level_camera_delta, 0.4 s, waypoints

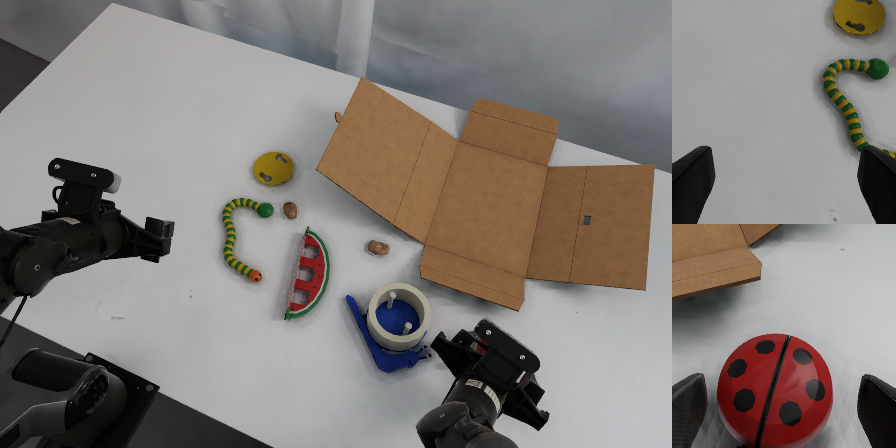R 232 693 177, 50 65 57, 76 -1 -65, 80. L -273 580 331, 16 77 62, 97 0 -26, 81. Camera 732, 0 87 49, 100 0 0

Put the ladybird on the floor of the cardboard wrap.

R506515507499498499499 L500500500500500500501
